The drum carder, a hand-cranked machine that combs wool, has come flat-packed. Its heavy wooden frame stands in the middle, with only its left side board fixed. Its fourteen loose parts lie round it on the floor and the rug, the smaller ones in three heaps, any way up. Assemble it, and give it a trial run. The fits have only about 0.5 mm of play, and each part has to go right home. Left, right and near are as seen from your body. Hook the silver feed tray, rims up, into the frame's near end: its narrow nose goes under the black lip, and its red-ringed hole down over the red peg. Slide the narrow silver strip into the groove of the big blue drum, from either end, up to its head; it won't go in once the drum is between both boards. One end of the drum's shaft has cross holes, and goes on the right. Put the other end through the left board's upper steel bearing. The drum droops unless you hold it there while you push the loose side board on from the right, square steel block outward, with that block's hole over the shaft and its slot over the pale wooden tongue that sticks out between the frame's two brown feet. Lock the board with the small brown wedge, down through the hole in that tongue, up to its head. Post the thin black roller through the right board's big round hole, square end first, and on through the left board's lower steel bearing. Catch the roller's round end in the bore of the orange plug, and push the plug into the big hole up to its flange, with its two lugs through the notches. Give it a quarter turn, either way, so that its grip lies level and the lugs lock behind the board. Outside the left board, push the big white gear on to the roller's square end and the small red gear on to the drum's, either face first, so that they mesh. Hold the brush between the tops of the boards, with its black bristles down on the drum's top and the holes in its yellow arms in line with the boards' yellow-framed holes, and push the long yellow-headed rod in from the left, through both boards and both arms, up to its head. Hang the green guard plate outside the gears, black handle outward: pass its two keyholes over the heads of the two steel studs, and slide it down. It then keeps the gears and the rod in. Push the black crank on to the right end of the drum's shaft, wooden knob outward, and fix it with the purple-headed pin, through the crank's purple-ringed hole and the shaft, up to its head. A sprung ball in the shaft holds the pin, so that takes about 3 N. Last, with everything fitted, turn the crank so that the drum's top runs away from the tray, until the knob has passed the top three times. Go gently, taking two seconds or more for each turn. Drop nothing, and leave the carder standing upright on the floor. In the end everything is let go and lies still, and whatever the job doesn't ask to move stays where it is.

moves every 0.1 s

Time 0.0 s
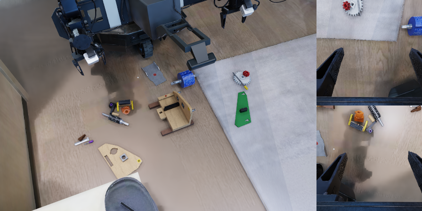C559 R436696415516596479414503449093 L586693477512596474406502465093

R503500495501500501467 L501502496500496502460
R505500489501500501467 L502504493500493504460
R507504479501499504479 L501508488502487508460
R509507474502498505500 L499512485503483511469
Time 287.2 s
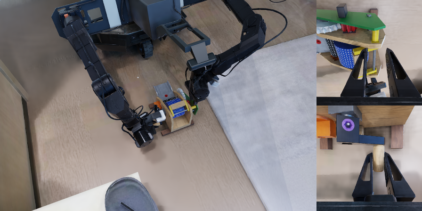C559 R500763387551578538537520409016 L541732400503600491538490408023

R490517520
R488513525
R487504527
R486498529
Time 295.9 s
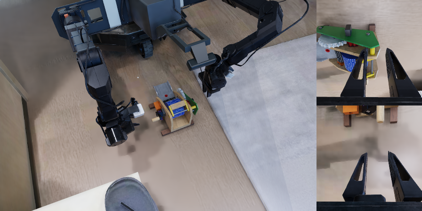C559 R479734377550578538537521409031 L555725405503600491538491408023

done
